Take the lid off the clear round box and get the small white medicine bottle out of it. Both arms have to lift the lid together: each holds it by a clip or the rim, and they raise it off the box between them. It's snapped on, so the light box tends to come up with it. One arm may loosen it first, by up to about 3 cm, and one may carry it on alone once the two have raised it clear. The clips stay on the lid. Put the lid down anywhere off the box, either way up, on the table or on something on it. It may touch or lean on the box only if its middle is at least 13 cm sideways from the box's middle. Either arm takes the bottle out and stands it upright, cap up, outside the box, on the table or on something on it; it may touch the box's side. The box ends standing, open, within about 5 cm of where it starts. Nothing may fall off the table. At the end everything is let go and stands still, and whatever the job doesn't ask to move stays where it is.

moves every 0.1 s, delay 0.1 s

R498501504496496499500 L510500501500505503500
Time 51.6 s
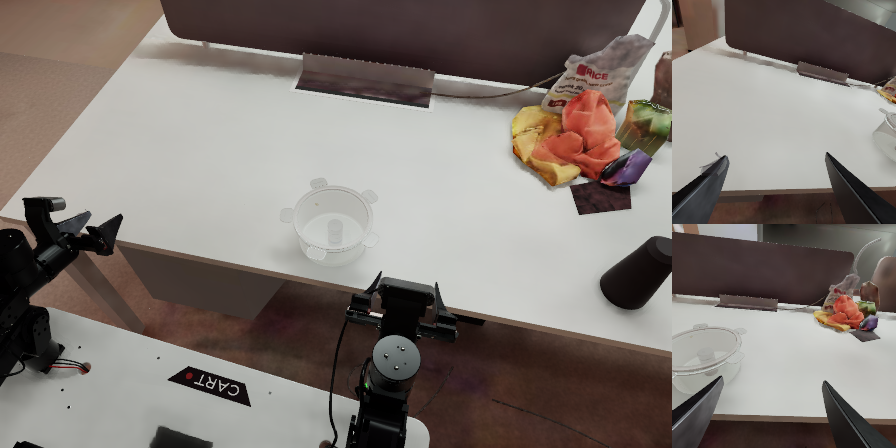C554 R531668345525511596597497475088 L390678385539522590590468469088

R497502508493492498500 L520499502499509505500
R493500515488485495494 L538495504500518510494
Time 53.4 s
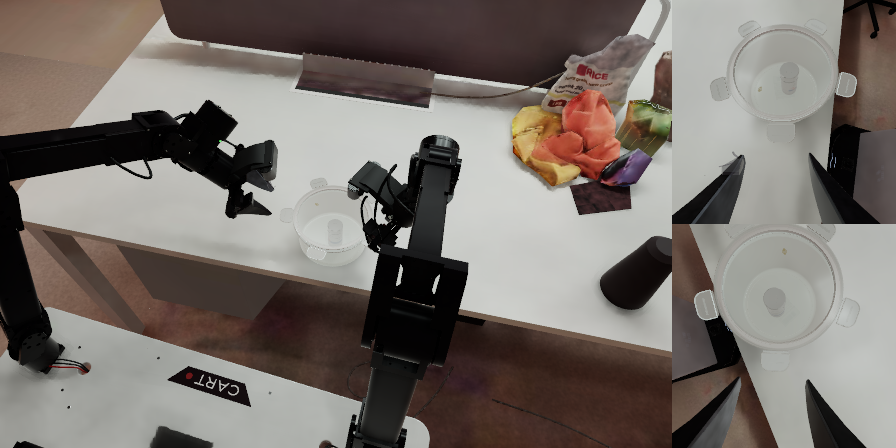C554 R521676375466590526562501579057 L468677392563578500500500400058

R498498497 L501498498
R498498497 L501498498
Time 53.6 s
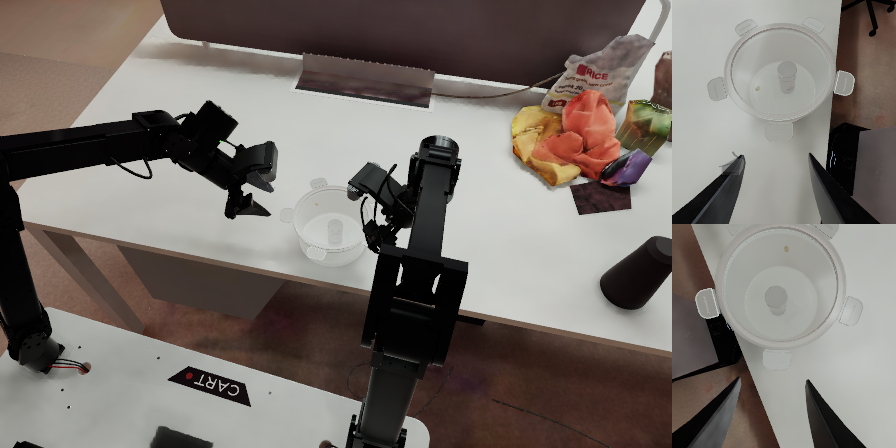C554 R521676375466590526562501579057 L468677392563578500500500400058

R498498497 L501498498
R498499498 L501498498
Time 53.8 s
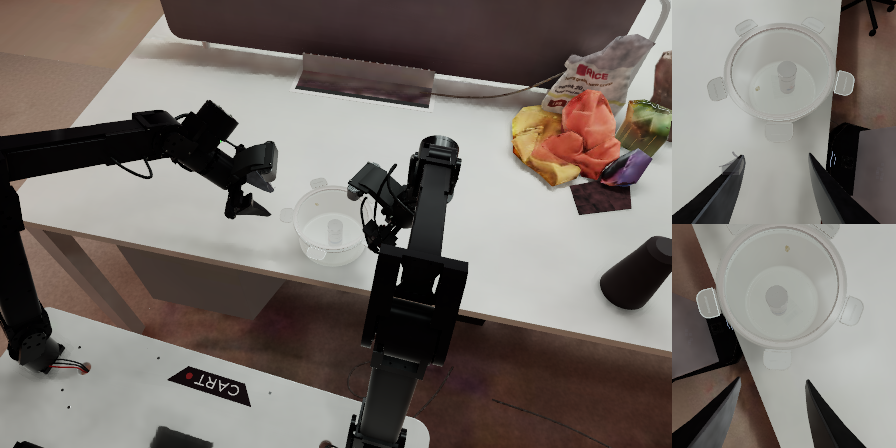C554 R521676374466591525561501579057 L468677392563578500499500400058

R498499499 L500499498
R498499499
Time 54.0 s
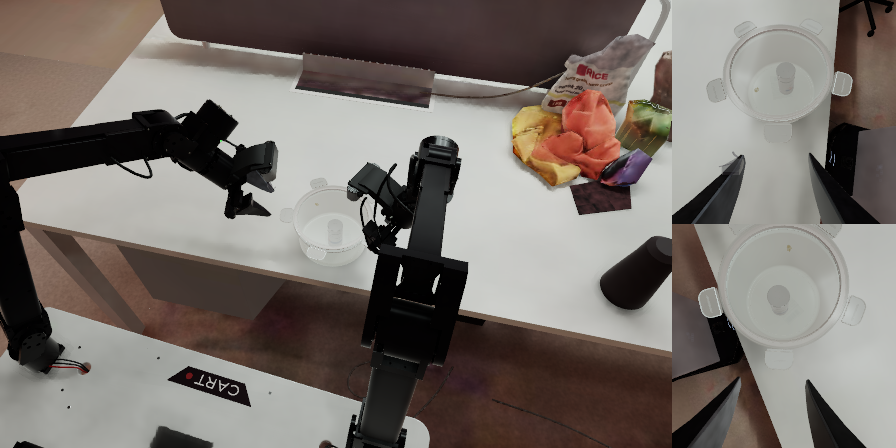C554 R520676374466591525561502579057 L468677392563577499499500400058

R499499499
hold
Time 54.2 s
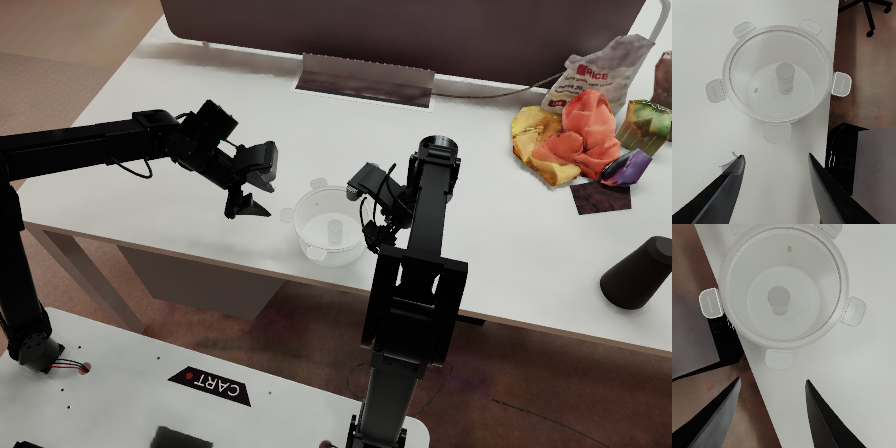C554 R520676374466591525561501579057 L469677392564577499499500400058

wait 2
R496509503 L505508500
R494518505 L511517500
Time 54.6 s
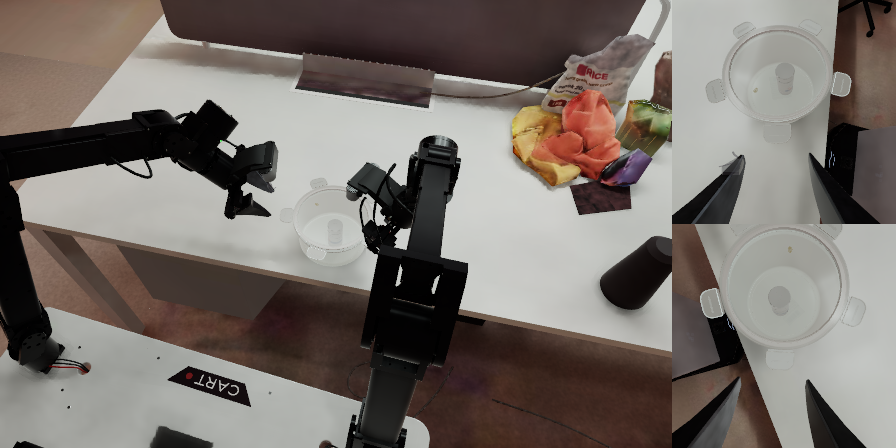C554 R520677374465591525561502579057 L469677392564577499499500400058

R492526509 L516525501500501500500
R493530511500502500500 L518528501
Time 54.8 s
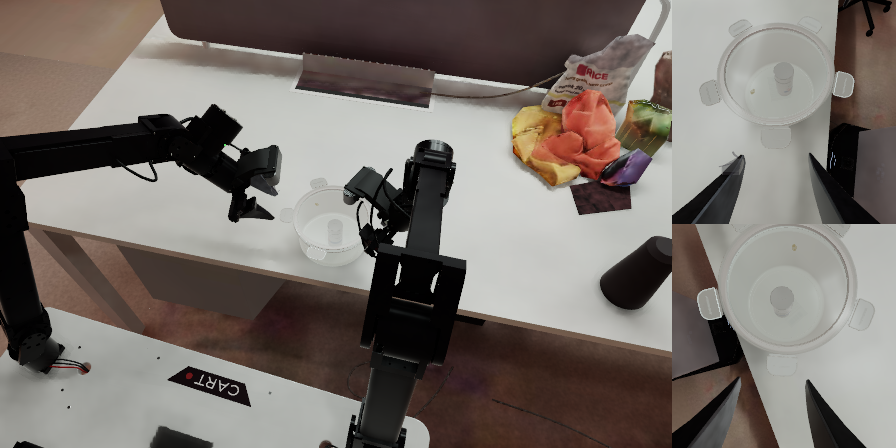C554 R518681375465590524560502580057 L471682391563577497497499400058

R494526511 L516523503501500500494
R496521509 L513518503501500500494
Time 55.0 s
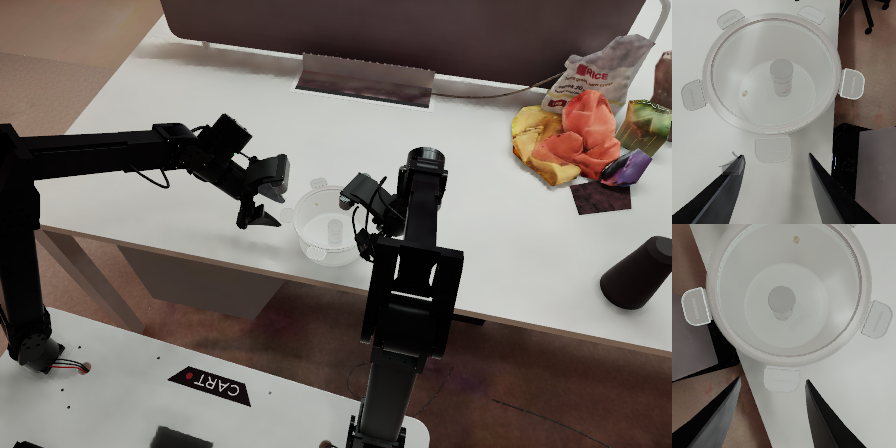C554 R516686376465590524560502580057 L474686391563577496496499400056

R498514507501502499493 L508511504501499500494
R500511505500502499493 L506507504
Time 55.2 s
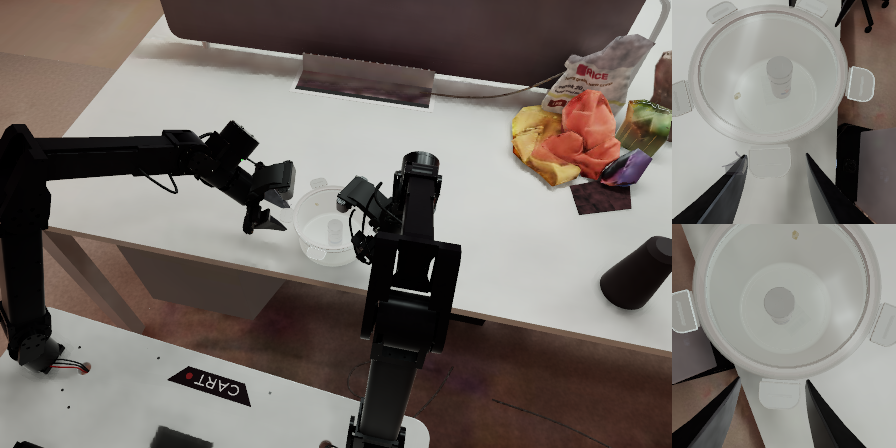C554 R515689377464590525561502579054 L476689391563578496495498400052

R502507504 L505502504
R502505502 L503501503
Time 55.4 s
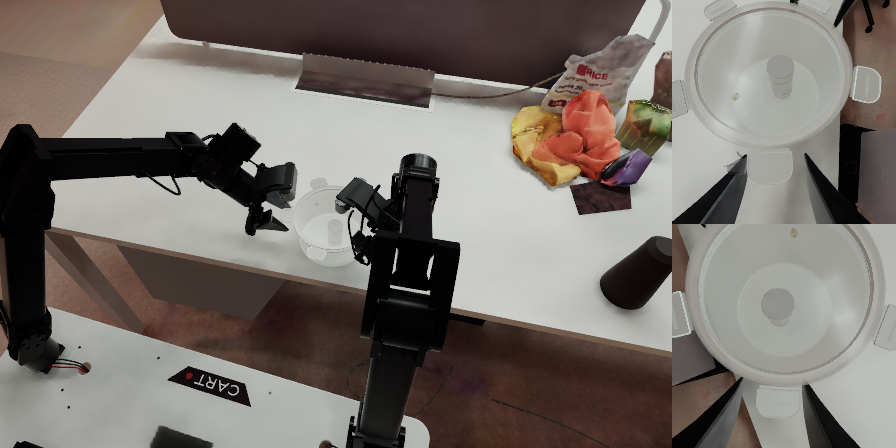C554 R515690378465590525561502579051 L476690391563578496496499400050

R502503501 L502500503
R502503501 L502500503
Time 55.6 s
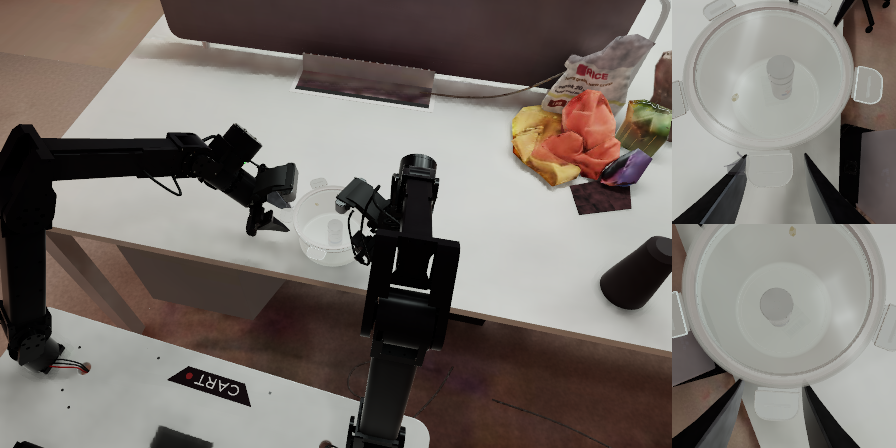C554 R515690378464590525561502579051 L476690391563577496496499400050

R503503502 L502500503
R503503502 L502500503
R502502501 L501500502
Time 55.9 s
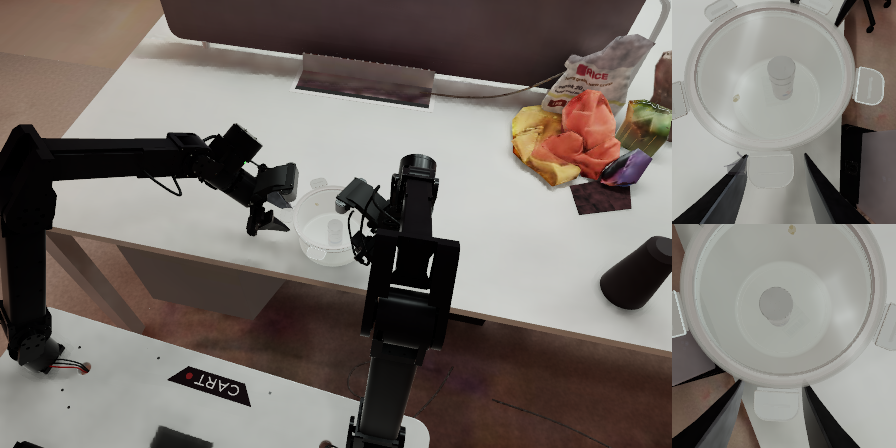C554 R516690378465590525561502579051 L477690391563577497496499400050

hold
hold
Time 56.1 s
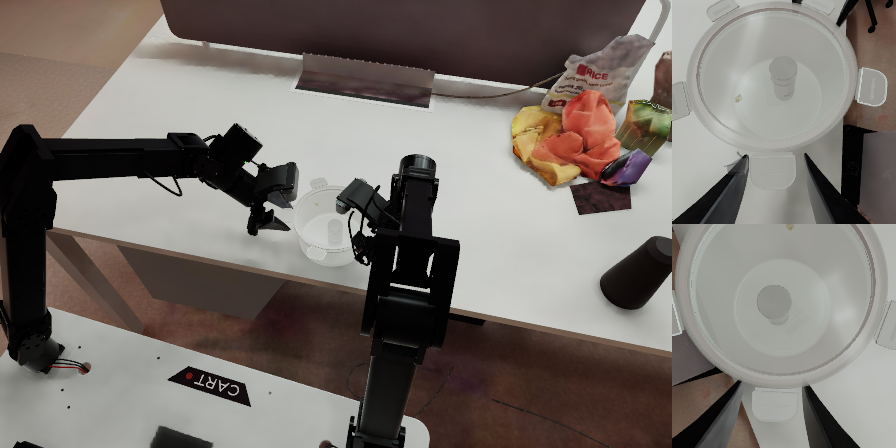C554 R516691378466591525562502579051 L477690392563578498497500400050

hold
R500500500500500500460 L500500500500500500460
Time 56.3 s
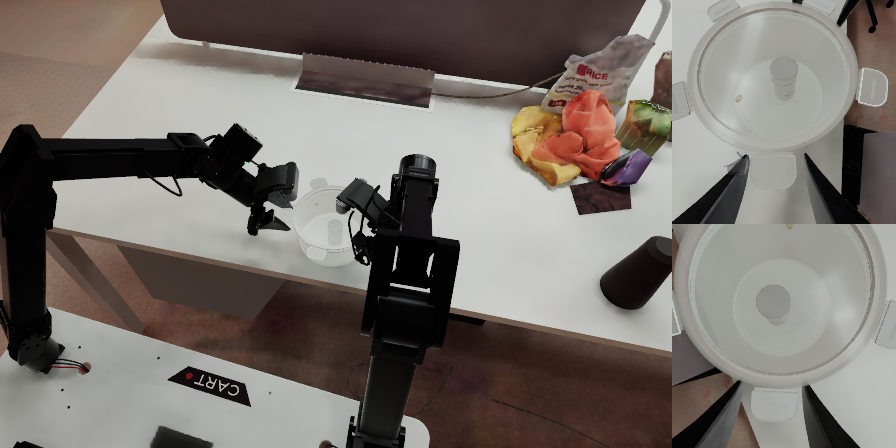C554 R516691378466591525562502579051 L477690392563578498497500400050

R500500500500500500460 L500500500500500500460
R500500500501500500463 L500500500500500500463
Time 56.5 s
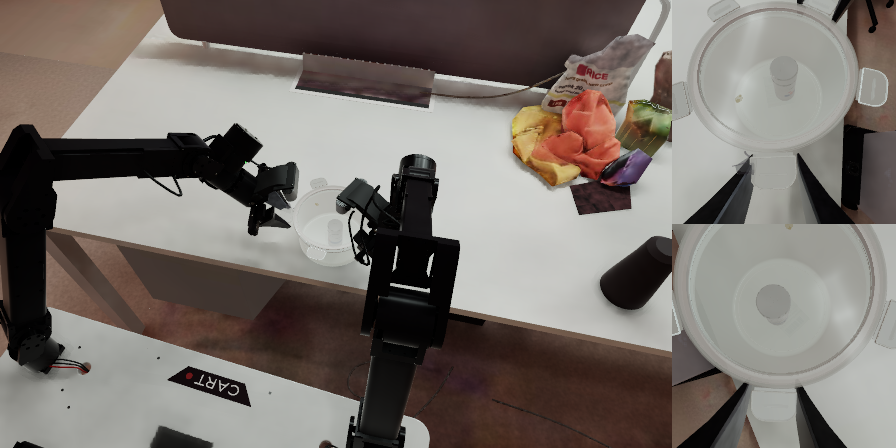C554 R516691378466591525562502579034 L477690392563578498497500400034

R500500500500500500467 L500500500500500500467
R500500500500500500467 L500500500500500499467
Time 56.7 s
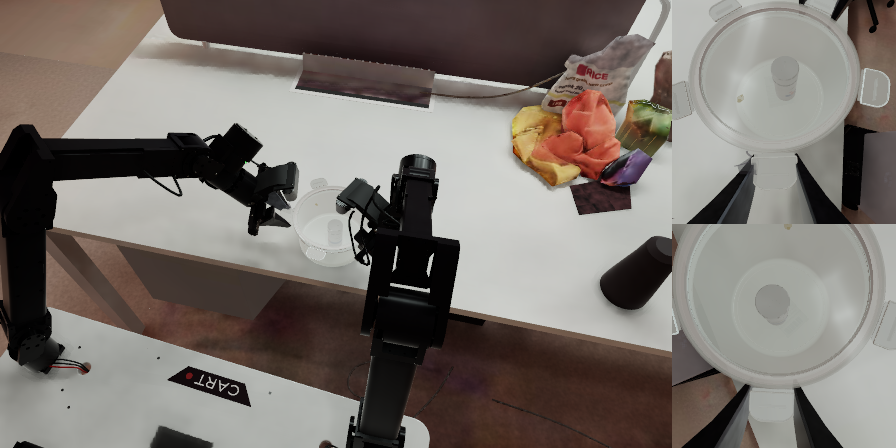C554 R516691378466591525562501579034 L477690392563578498497500400034

R500500500500500500467 L500500500500500500467
R498502501501500501490 L499500500500500501490
R497505501501500503490 L497500501501500503490
R495506502502500505490 L496498501502500505490
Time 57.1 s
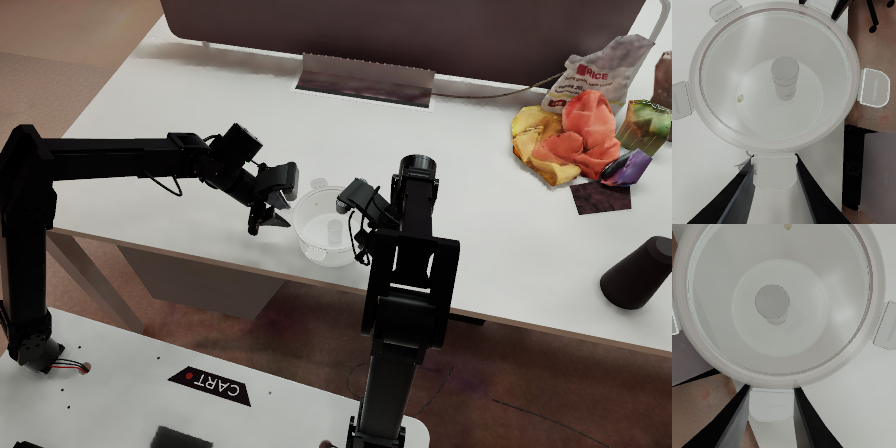C554 R516691378465590526562501579034 L477690392563578498497500400034

R494507502502500507490 L495496501502500507490
R494507501502500507490 L494495500502500508490
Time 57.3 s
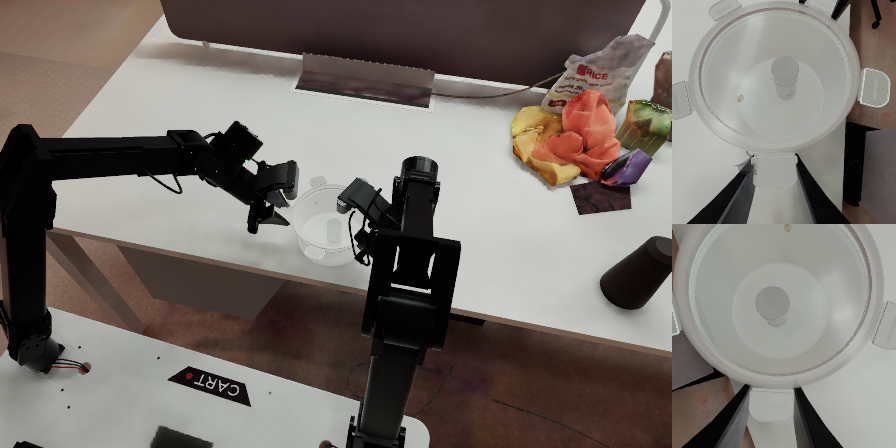C554 R515691379461588528562502578034 L476688393560580500497502400034

R493506500501499507490 L494495500502500508490
R494506500500499507490 L495495499501500508490
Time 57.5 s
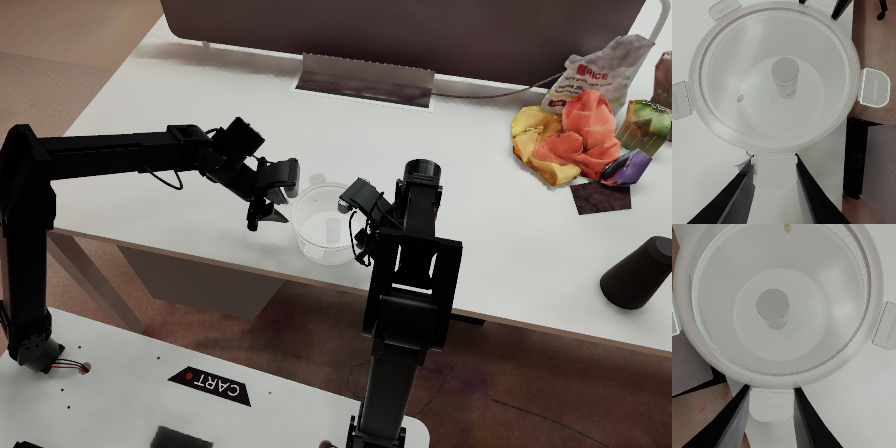C554 R514691380458585530562503578034 L476687393557582501497504400034

R494505499500499507490 L495495498500500508490
R494502498499499505490 L495496497499500505490
